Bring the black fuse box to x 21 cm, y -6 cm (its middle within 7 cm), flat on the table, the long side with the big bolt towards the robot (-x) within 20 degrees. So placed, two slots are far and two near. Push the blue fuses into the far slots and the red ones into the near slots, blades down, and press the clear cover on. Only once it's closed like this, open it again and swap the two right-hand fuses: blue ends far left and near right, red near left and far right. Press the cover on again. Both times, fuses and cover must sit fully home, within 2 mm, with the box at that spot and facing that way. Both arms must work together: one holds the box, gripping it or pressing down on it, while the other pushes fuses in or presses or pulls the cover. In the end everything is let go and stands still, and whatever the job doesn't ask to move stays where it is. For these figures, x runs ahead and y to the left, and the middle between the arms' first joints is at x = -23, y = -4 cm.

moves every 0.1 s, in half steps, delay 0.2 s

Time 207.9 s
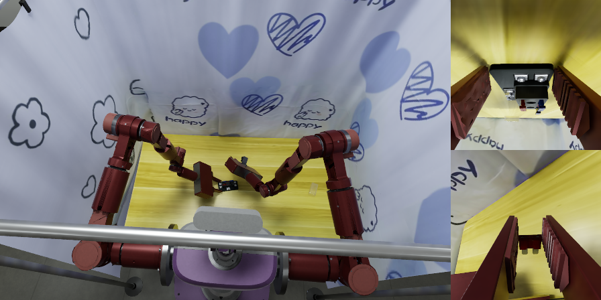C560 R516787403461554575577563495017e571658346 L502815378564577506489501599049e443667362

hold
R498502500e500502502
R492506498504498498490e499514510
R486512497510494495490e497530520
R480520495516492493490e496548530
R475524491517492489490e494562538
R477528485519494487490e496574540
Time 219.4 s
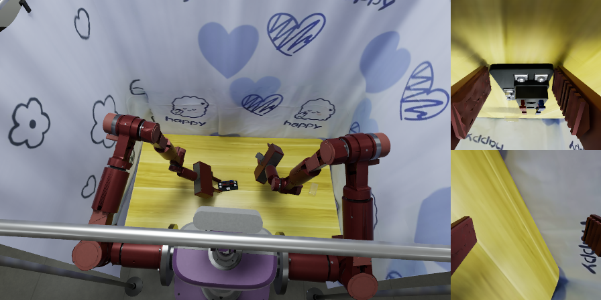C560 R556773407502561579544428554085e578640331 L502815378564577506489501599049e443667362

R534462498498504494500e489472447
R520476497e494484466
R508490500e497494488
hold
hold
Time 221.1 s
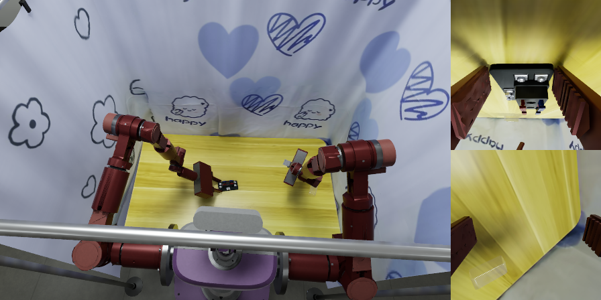C560 R595789394525586544538449578085e574639326 L502815378564577506489501599049e443667362

R570558440461500510500e503542546
R555546451469500516500e503544544
R546538461473498518500e501544542
R536528474479498517500e502542538
R527518482487496517500e502538532
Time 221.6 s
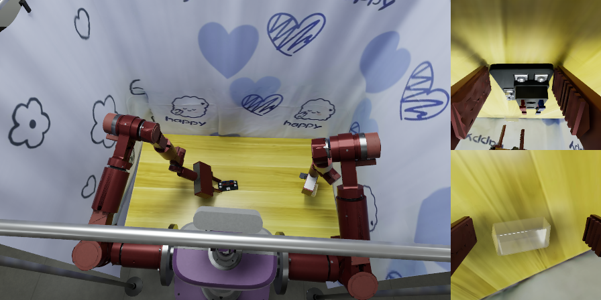C560 R614806379517598511540483590085e574649338 L502815378564577506489501599049e443667362

R519510491491496517500e502534526
R516506497495496514500e501528522
R512504501497496510500e503522516
R504502502498498506500e501512510
Re500504504
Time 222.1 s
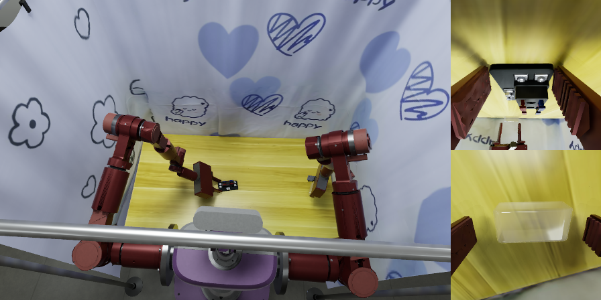C560 R620809376502600501538499593085e575658345 L502815378564577506489501599049e443667362

hold
hold
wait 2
R500508500e502506504
R500524502e501518514
R500528500e499522516
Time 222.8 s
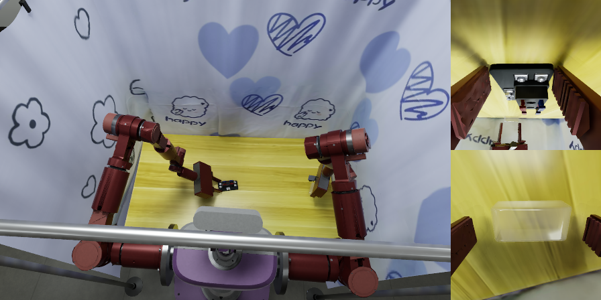C560 R620810376500600500537500593085e575660346 L502815378564577506489501599049e443667362

R500514498e500512508
R500504500
hold
hold
hold
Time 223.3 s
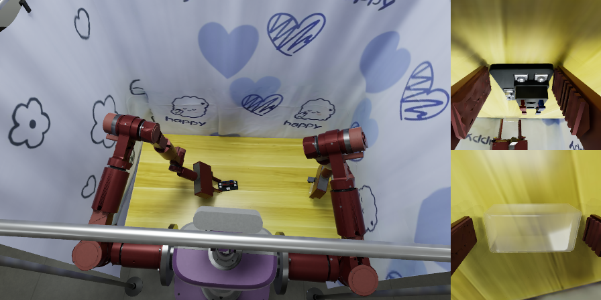C560 R620813376500600500537500593085e575663349 L502815378564577506489501599049e443667362

R500500500500500500460
R500500500500500500460
R500500500500500500460
R500500500500500500460
R500500500500500500460
R500478500
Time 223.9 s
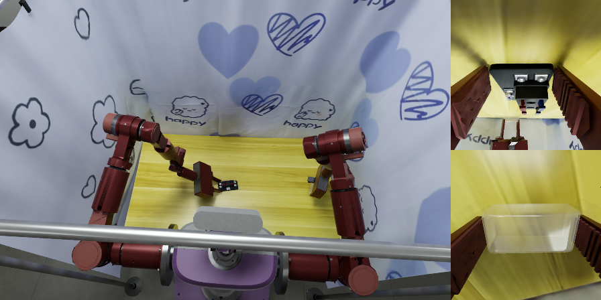C560 R620813376500600500537500593066e575662348 L502815378564577506489501599049e443667362

R500456500
R502468502e511468481
R502490500e520480493
hold
hold
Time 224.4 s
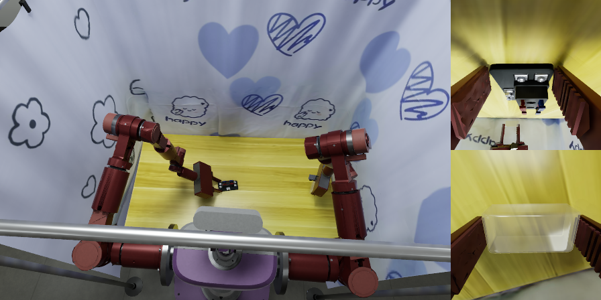C560 R621808376500600500537500593066e575659346 L502815378564577506489501599049e443667362

hold
R492500500500496500490e500498498
R474502496498486500490e498492494
R447502491494474500490e493486488
R427500488492464500490e491480483
R409498489494452500490e489474477
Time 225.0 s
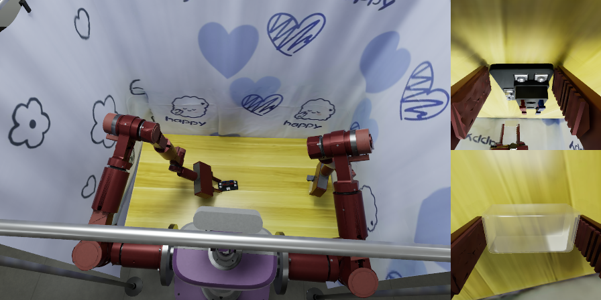C560 R617808375500600499531501595066e575657344 L502815378564577506489501599049e443667362

R399494494496444500490e488470473
R392486499498438498490e488468469
R388480503502434498490e488466465
R390476509506434498490e488468465
R391472513510434497490e488470465
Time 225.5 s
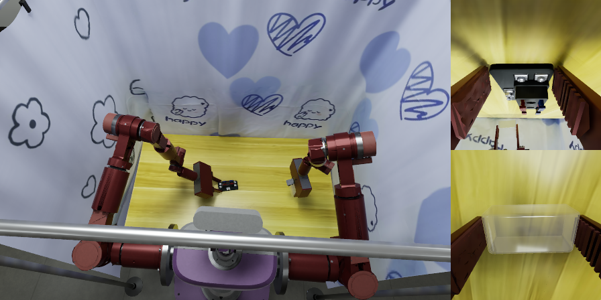C560 R591807373503600495482505598066e573650338 L502815378564577506489501599049e443667362

R391468517512438499490e490472467
R401468516514444499490e492476468
R415470513514452499490e494480474
R434476510510466501490e495486480
R460486506506480502490e497492488
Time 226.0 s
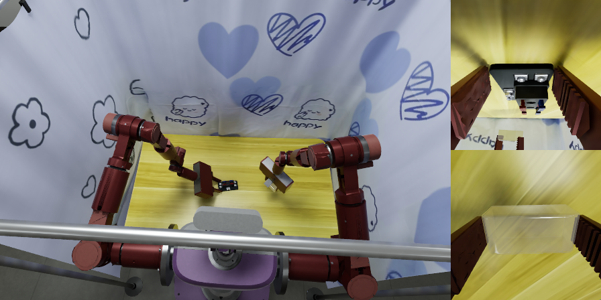C560 R563799376504600507432497573066e570642329 L502815378564577506489501599049e443667362

R486494503502492500490e500498496
hold
hold
hold
hold
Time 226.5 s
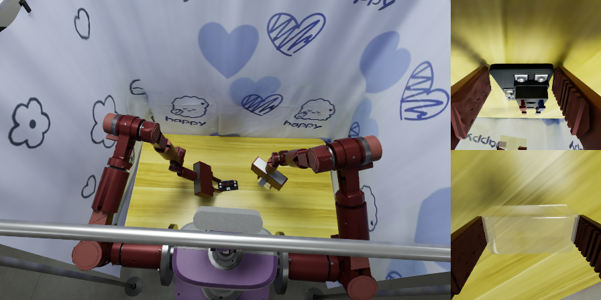C560 R556797378503599512423495563066e569641327 L502815378564577506489501599049e443667362

R492502498498496500490e498502502
R472510494496486500490e499510514
R445518491494472500490e502518526
R423526487490458501490e504528540
R413526487490452501490e507536548
R405524490490448501490e507542552
R402520500494446502490e507548554
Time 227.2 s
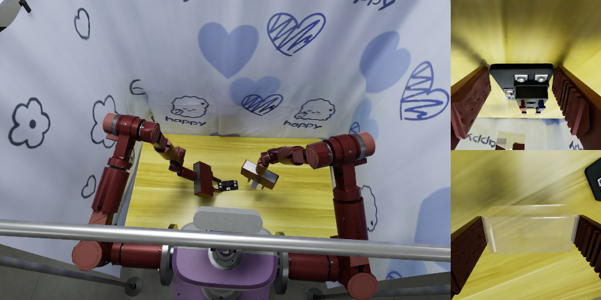C560 R543800376500600507410497543066e570645333 L502815378564577506489501599049e443667362

R404516510498450502490e509550554
R415512517502456502490e509552550
R425508525504462504490e509548544
R438506528504470504490e506544536
R455504525504480502490e504534526
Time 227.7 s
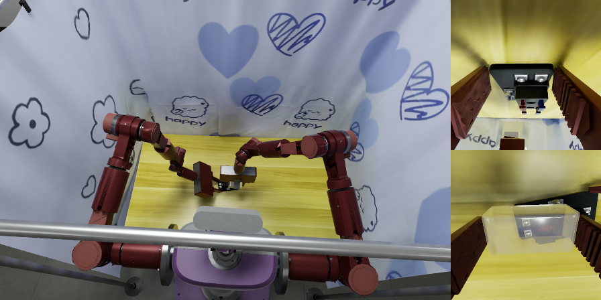C560 R519804378497600505400497499066e572657345 L502815378564577506489501599049e443667362

R475502518504488500490e503522516
R490500507e502508506
hold
hold
hold
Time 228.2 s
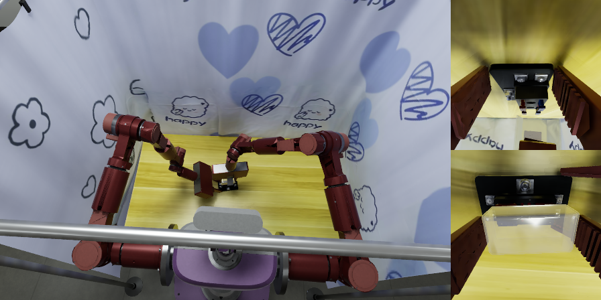C560 R511804382495600507401496485066e573663351 L502815378564577506489501599049e443667362

hold
R502500498
R504502498498502500490
R504502498
R504502496498502498490
R504502496
R504502496500502500490e515510511
Re517510513
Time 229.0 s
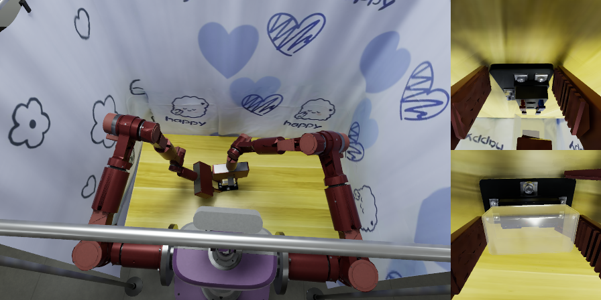C560 R512805382496600506401497486066e573664351 L502815378564577506489501599049e443667362

R500502500
R500504500
R500504498
hold
R500504500e509512510
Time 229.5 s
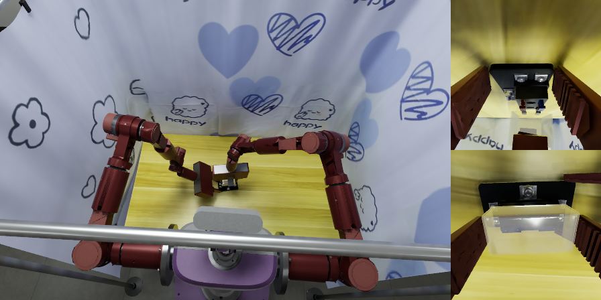C560 R512805381496600506401497488066e575665353 L502815378564577506489501599049e443667362

R500506500e511514511
R500506500
R502502498
R502502498
R500504500
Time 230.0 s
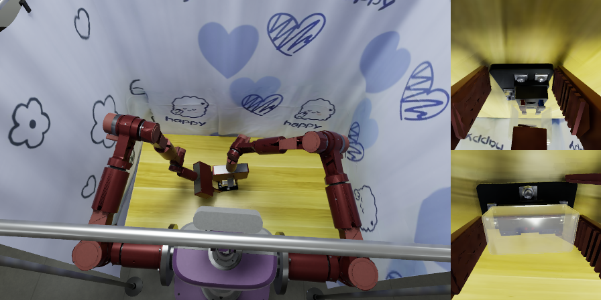C560 R512806381496600506401497487066e577667354 L502815378564577506489501599049e443667362

R500504500e509514510
Re511514511
R500504500
R500504500
R500506498
hold
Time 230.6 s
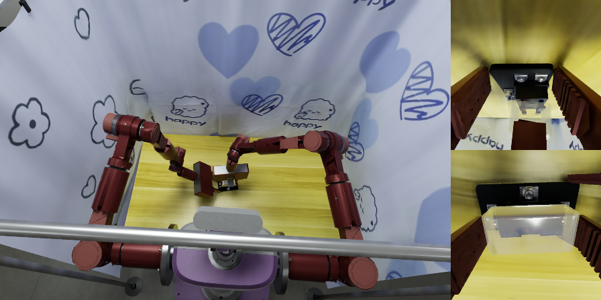C560 R512807381496600506401497487066e578669356 L502815378564577506489501599049e443667362

hold
Re506508506
Re506508506
hold
hold
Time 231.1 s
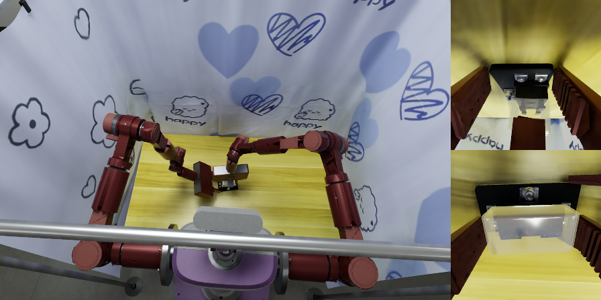C560 R512808381496600506401497488066e578670356 L502815378564577506489501599049e443667362

hold
R498500502
R498500504
R498500502
R496500502
R498500500
R500504500
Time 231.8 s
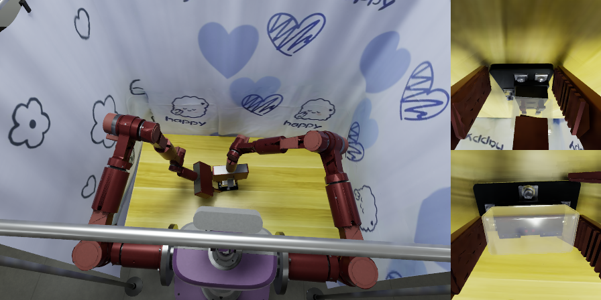C560 R511808382496600506401497488066e579670357 L502815378564577506489501599049e443667362

R500504500498500496490e509520511
R500504500496500496490e509526515
R498506500496500498490
R500504502496500496490
R500504502494500496490
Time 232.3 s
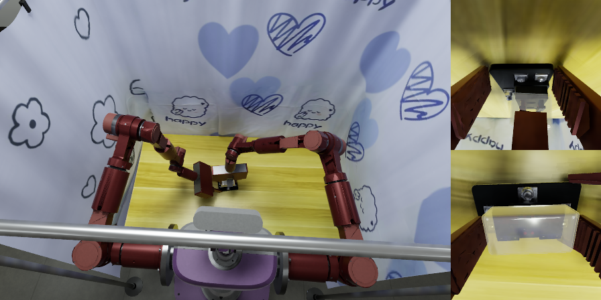C560 R511809382498600504401498488066e579673358 L502815378564577506489501599049e443667362

R500504500494500496490
R500506500
R498506500
Re511518509
R500504500e513518511
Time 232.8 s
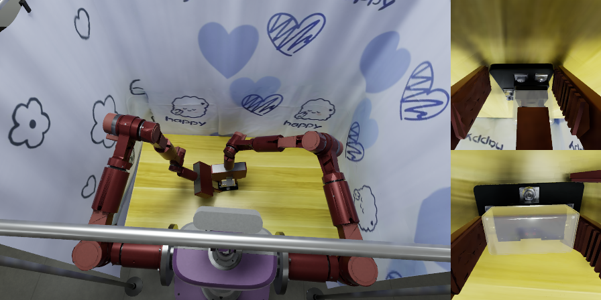C560 R511810382500600500401500488066e579677360 L502815378564577506489501599049e443667362

hold
R500502502
hold
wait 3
R498500500498500500514
R500500500498500500509
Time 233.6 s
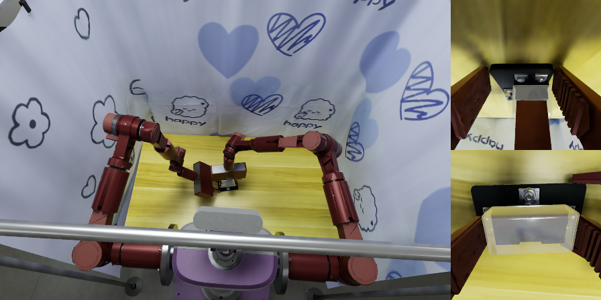C560 R511810382501600500401501487066e580679361 L502815378564577506489501599049e443667362

hold
hold
hold
hold
hold
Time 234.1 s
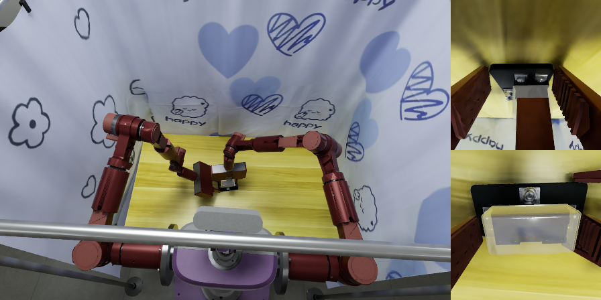C560 R511811382501600499401501487075e580679361 L502815378564577506489501599049e443667362

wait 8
R500500500500500498460
R500500500500500500460
R500500500500500500460
R500500500500502500460
R500500500500500500460
R500492500
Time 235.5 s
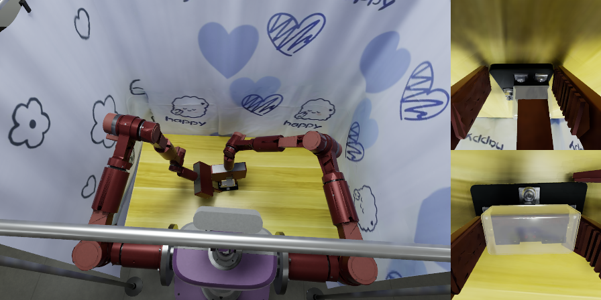C560 R511811382501600499401501488066e581679361 L502815378564577506489501599049e443667362

R500484500
R500474500
R500464500
R500472506
R503482512
R502492506
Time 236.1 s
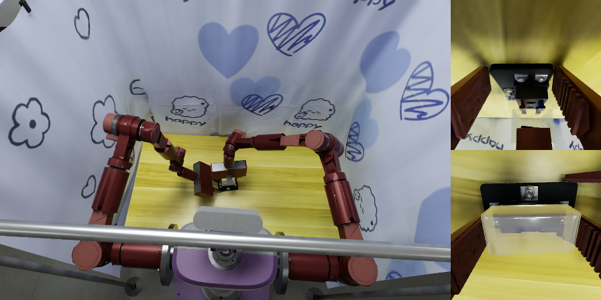C560 R511805382501600499401501487066e582676360 L502815378564577506489501599049e443667362

Re508506504
Re506506504
hold
hold
hold
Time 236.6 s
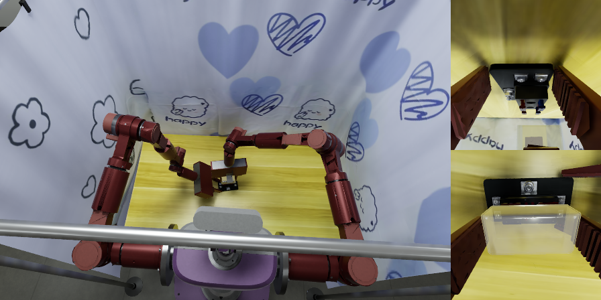C560 R511803383501600499401501487066e583676361 L502815378564577506489501599049e443667362

R507504522e500504502
R520508561e502512504
R522508567e504514506
R512506531e502506504
R502502506
hold
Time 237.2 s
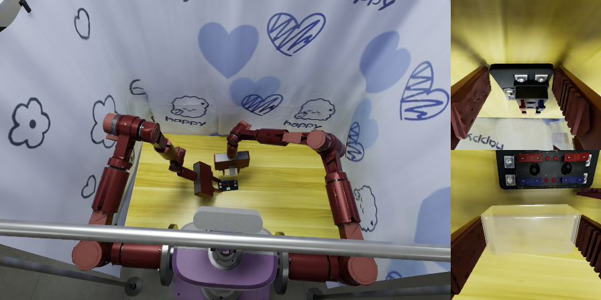C560 R515804394501600500401501487066e583678361 L502815378564577506489501599049e443667362

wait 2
R503518510e502514506
R510552527e499542514
R512560527e497546514
R507532512e498524506
R502508502
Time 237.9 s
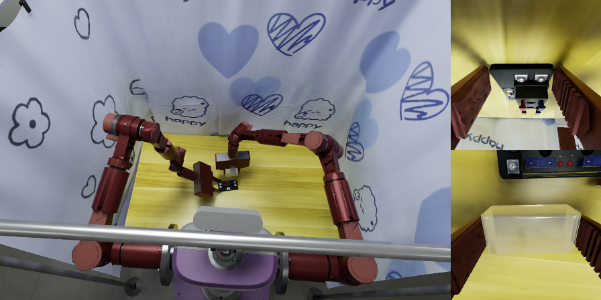C560 R516811397501600499401501488066e583683363 L502815378564577506489501599049e443667362

hold
hold
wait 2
R500500500500500500514
R500500500500500500512
R500500500500500500507
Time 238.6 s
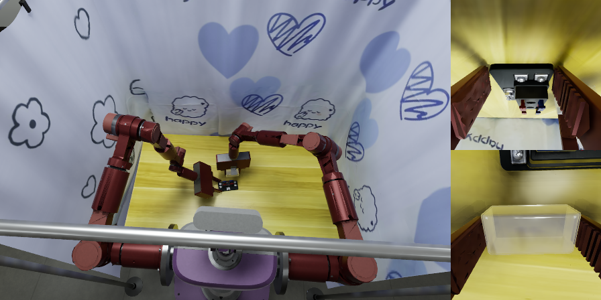C560 R517814398501600499401501488068e583685364 L502815378564577506489501599049e443667362

hold
hold
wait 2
R500478500
R500458500
R497456484500500502460
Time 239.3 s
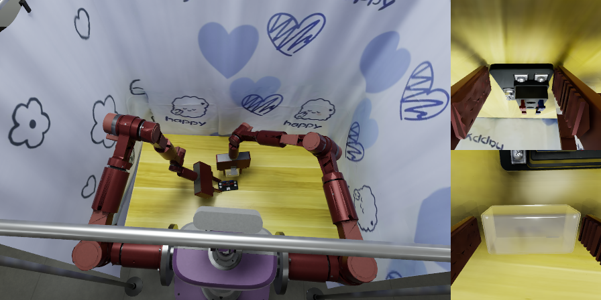C560 R517813398501600499401501488078e583685364 L502815378564577506489501599049e443667362

R496462468500500502460
R497478480500500500473
R500492496500500500487
R500500500500500500494
hold
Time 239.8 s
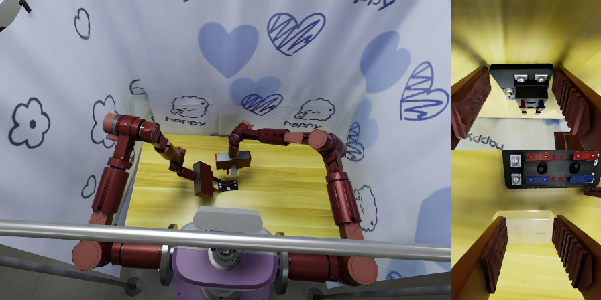C560 R516804394501600499401500487033e584678361 L502815378564577506489501599049e443667362

hold
hold
R493502484e487486491
R485510453500496502500e460458472
R490518438502496502500e441440457
R506516460e452452463
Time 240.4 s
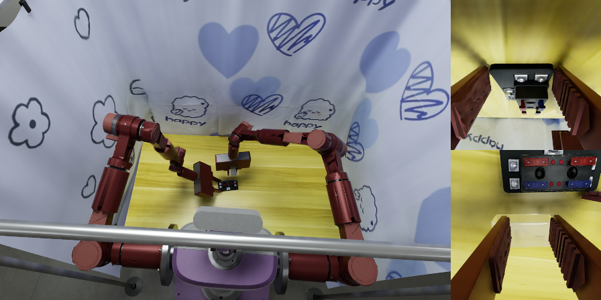C560 R515805391500600499401500487029e583676360 L502815378564577506489501599049e443667362

R505506486e479478481
hold
hold
hold
hold
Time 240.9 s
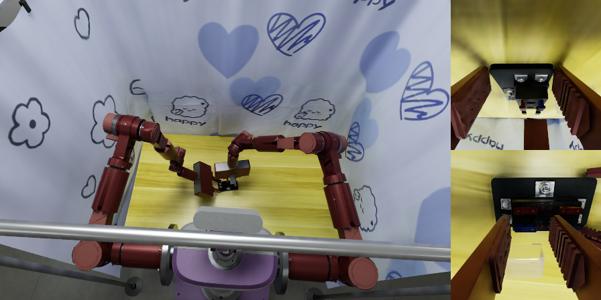C560 R515808383500600499401500485029e575669354 L502815378564577506489501599049e443667362

R502506498502502500500e498500500
R508518496e500506504
R508520494e502510506
R504512496e500506504
R500504498
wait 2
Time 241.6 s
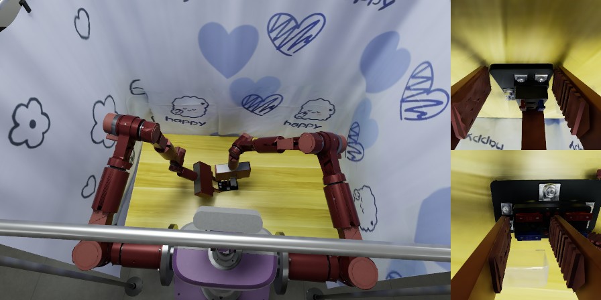C560 R516810383499600501401500486029e574670355 L502815378564577506489501599049e443667362

hold
R500500500500500500471
R500500500500500500471
R500500500500500500483
R500500500500500500483
R500500500500500500483
